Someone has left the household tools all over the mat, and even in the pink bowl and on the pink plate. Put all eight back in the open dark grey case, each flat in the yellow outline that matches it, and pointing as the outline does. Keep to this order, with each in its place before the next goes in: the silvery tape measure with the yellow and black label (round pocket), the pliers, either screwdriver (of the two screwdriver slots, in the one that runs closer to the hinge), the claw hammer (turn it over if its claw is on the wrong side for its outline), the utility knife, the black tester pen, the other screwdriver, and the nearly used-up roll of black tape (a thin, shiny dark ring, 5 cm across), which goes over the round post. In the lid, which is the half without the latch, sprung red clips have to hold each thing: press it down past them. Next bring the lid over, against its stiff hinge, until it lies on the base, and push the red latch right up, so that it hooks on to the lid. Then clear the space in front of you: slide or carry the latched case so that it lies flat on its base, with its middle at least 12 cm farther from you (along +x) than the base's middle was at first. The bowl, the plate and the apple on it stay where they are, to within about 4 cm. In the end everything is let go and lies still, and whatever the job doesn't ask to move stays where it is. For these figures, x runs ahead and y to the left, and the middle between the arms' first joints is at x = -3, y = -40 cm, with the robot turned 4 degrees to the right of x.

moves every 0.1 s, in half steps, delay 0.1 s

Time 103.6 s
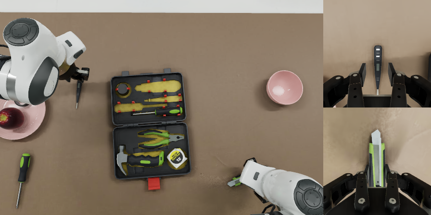C580 R577714226500600500467500594034e595580131 L429705308500600499600500494042e407603195

R496462499
R488426509
R479398518504500501490
R449406548506502500490
R426424571508506501490
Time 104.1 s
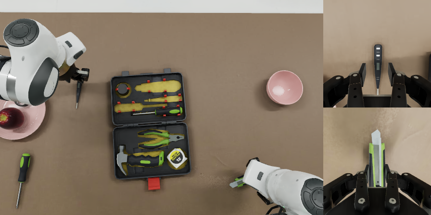C580 R575703228500600500467500594034e596580127 L429705307500600499600500494042e407603195

R397454597508512501490
R377478618506514500490
R363496634504514499490
R358508649504516501490
R356514659505516504490
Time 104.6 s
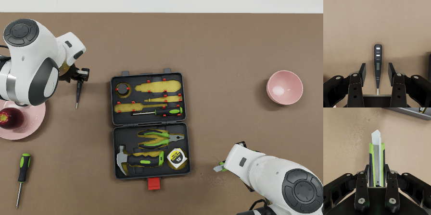C580 R555691244501600508472492596034e594580136 L429705307500600499600500494042e407603195

R357514663504516506490
R357512663504516508490
R355510663506516508490
R353508658506518508490
R349508654504518508490
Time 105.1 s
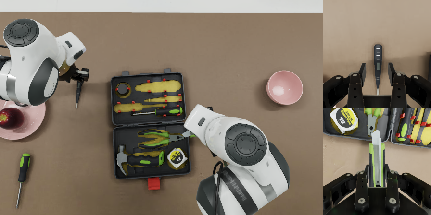C580 R532688270501599515480485597034e591584164 L429705307500600499600500494042e407603195

R346510651504518508490
R348512654504518508490
R363520646504516508490
R377528637504516506490
R405554617502514505490
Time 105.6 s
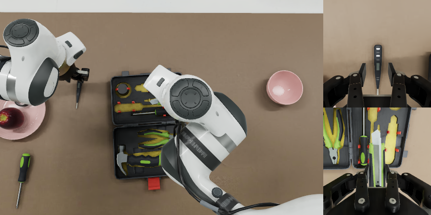C580 R508683292499598520487480597034e585596187 L429705307500600499600500494042e407603195

R426576599503514503490
R455584573501510503490
R475582553499510502490
R487570538499508502490
R492558529502508501490
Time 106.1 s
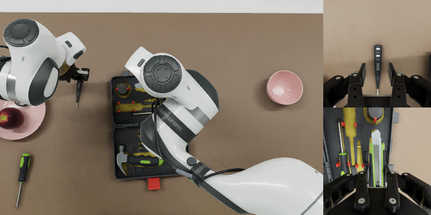C580 R499691302498598520490480597034e578607198 L429705307500600499600500494042e407603195

R492552523502506501490
R491552520502506501490
R489556519502506501490
R491560520504506501490
R490562522503506503490
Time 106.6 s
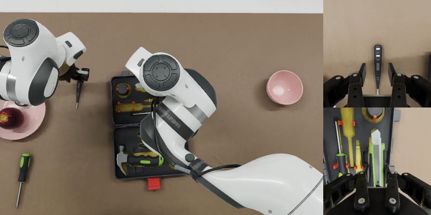C580 R500694302499598520490480598034e577609199 L429705307500600499600500494042e407603195

R491564520503506503490
R491564518501506503490
R492562516501506503490
R492556516503506503490
R492550516504506501490
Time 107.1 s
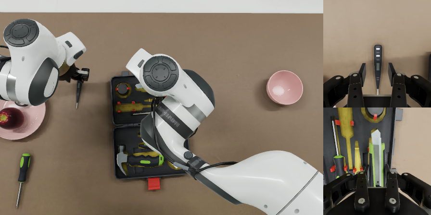C580 R499697302499598519490481598034e577610200 L429705307500600499600500494042e407603195

R494544517504506501490
R493542514504506501490
R493542514503506503490
R493542514503506503490
R496540511
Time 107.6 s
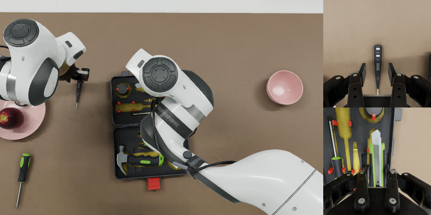C580 R499699303499598520491480597034e577611201 L429705307500600499600500494042e407603195

R497528508
R499512504
hold
R500490500
R500490500
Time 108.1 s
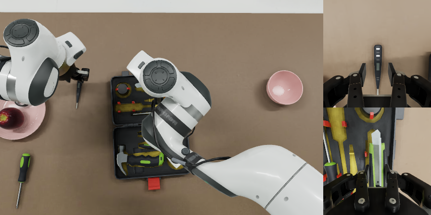C580 R498705304498598521493479598034e576613203 L429705307500600499600500494042e407603195

R500490500
R501492498
R501494496
R501496496
R502498494
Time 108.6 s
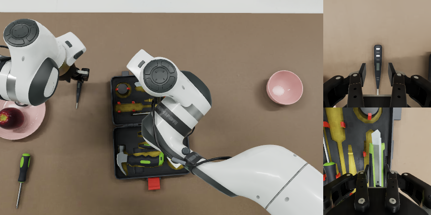C580 R498704305498598521493479597034e576613203 L429705307500600499600500494042e407603195

R502498494
R504500495
R504500495
R503500497
R503500497
hold
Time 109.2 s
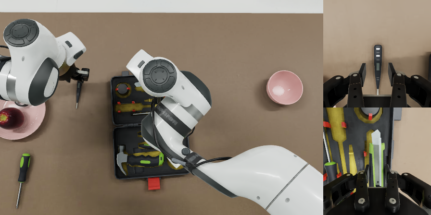C580 R498703305498598521493479597034e576613202 L429705307500600499600500494042e407603195

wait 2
R503504499
R503508497
R503512499
R503514499
R502516501
R501516503
R501516503
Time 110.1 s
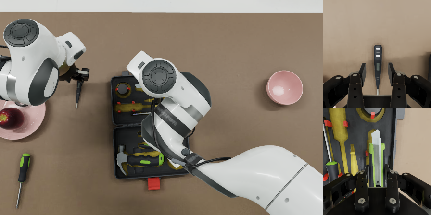C580 R499704304499598520493480598034e576613202 L429705307500600499600500494042e407603195

R502514501
R499512502497500501490
R499510502496500501490
R499510504489500500490
R498510506483500500490
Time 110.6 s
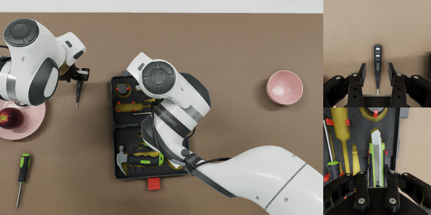C580 R499706303500598519492481598034e576613203 L429705307500600499600500494042e407603195

R493510508478500503490
R483512511475498506490
R478516515474498508490
R475520517474498508490
R472524518478496509490
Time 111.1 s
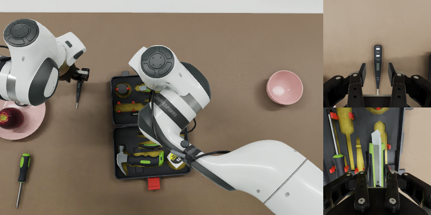C580 R502704302504600506494494600034e575618205 L429705307500600499600500494042e407603195

R471528517484496509490
R471526515490496509490
R473522510493496508490
R476516506495496509490
R480512503495496509490
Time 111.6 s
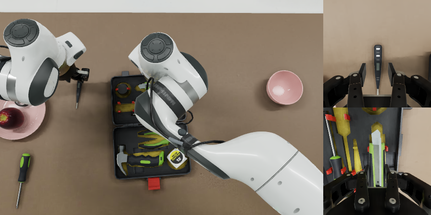C580 R501706303503600502494498600034e573624208 L429705307500600499600500494042e407603195

R480512503495496507490
R482512504495496507490
R483512505495496507490
R488512504496498505490
R493510502
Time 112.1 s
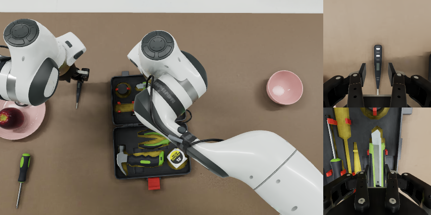C580 R499707304500600500492500600034e572626209 L429705307500600499600500494042e407603195

R497506501
hold
hold
hold
R502496501
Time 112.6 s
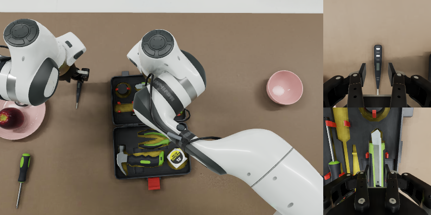C580 R498708304500600499492501600034e571628209 L429705307500600499600500494042e407603195

R502496501
R502496501
R502496501
R502496501
R502496501
R502504501
R502510501
R502518501
R502524501
R502532501
R502536501
R501530498
R501524498
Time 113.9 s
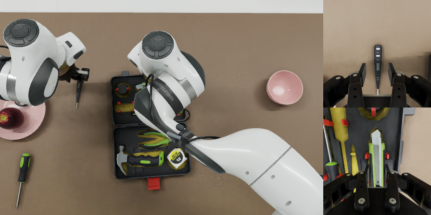C580 R499711304500600499492501600034e571628210 L429705307500600499600500494042e407603195

R501516498
R500512500
R500510500
R500510500
R501510498
R501508498
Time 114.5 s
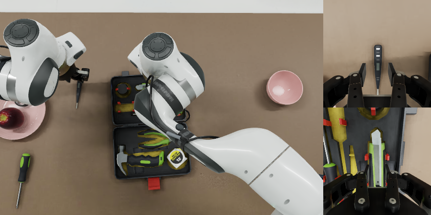C580 R499712304500600499492501600034e571629210 L429705307500600499600500494042e407603195

R503506499
R503506499
R503506499
R503506499
R503506499
R503506499
R503506499
R503506499
R503506499
R503506499
R503502499
R503500499
R503500499501502498514
R503500499501502498509
R503500499501502498509
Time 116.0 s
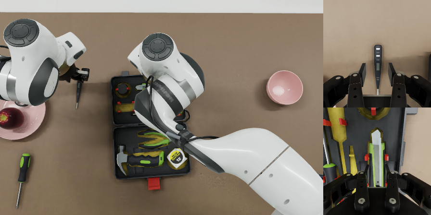C580 R498713304499600499492501600041e571629210 L429705307500600499600500494042e407603195

hold
R503496499
R503494499
R503494499
R503494499
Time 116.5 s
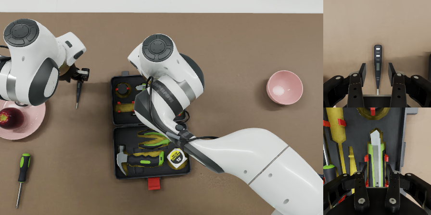C580 R498713304499600500493500600043e571629210 L429705307500600499600500494042e407603195

R503494499
R503494499
R504494499
R504494499
R504486501 L500516500
R502476501 L500534500500502500500
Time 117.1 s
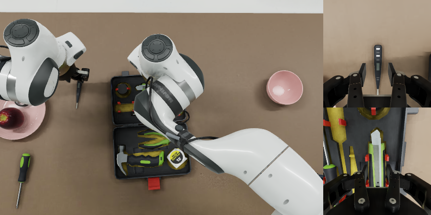C580 R499713304500600499493501600043e571628210 L429705307500600499600500494042e407603195

R499468502 L500542500
R499462502 L501546498
R502438494 L499540497
R507414486 L499532496
R527420448499498504492 L498518495
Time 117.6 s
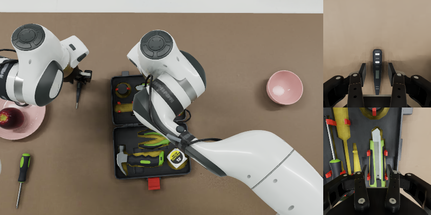C580 R500704303502600501493500600043e573623207 L430713308500600499600500494042e407605198

R544432414499498504492 L498506495
R570452370496500505485 L498500495
R591464339494500504492 L498498495
R609468320495500502484 L498498495
R616470312497500501491 L498498495
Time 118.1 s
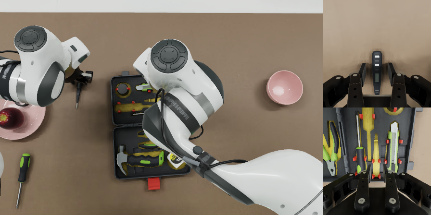C580 R508692287501600500492501600026e582604194 L430714308500600499600500494042e407606198

R616470312499500502484 L496498494
R615468316501498503492 L496498494
R612466323503498503484 L496496494
R610464329505496504491 L498496495
R606462334508496503491 L498494495
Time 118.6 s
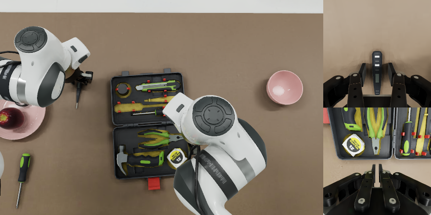C580 R525687258501600496494504600005e591585167 L430715308500600499600500493042e407606198

R605460338509496503500 L498496495
R603458343509496503500 L497496497
R601456343509496505500
R586464354509494505500
R573472367508494507500
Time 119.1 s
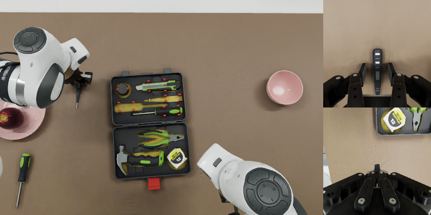C580 R545680228503600496495504600000e593581128 L429714307500600499600500493042e407605198

R544504407507494509500
R520532443506492508500
R502546475504492508500
R489548496503492510500
R482532504503492510500
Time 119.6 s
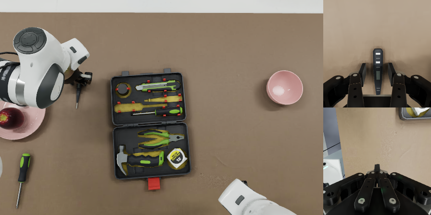C580 R555684213504600499496501600000e598587107 L429714307500600499600500493042e407605197

R476516506501492509500
R472506507501492509500
R470502506501490509500
R470500506501490509500
R470500506501490509500
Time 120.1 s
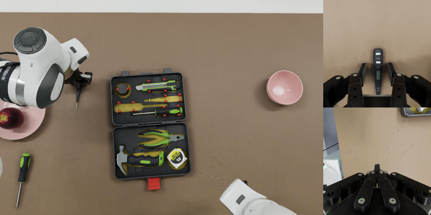C580 R556686213504600499496501600000e598587107 L429714307500600499600500493042e407605197

R476502506502494507500
R483502505501496504500
R490502503
R495500502
hold
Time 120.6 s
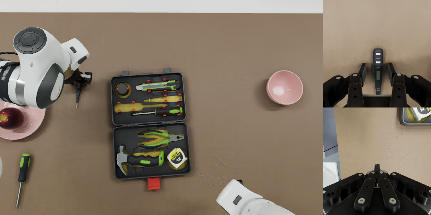C580 R553686214500600500492500600000e598586107 L429714307500600499600500493042e407605197

hold
R497496501
R499496502
hold
hold
hold
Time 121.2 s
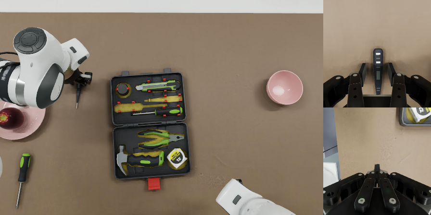C580 R552686214500600500492500600000e597586108 L429714307500600499600500493042e407605197

hold
L501500503500500500460
L501500503500500500460
L501500503500500500460
L501500503500500500475
L501500503500500500484
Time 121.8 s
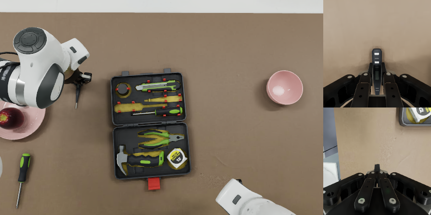C580 R552686214500600500492500600000e597586108 L429714307500600499600500493017e407605198

L501500503500500500484
L501500503500500500485
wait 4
L500480500
L501462498
L513428494500506500490
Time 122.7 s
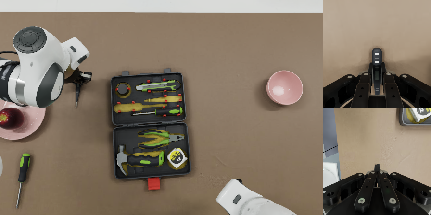C580 R552686214500600500492500600000e598586108 L429713308500600500600500493017e407605197

L522398487498510499490
L563400473498532499490
L596414464497550501490
L633440454497570501490
L657460452496582501490
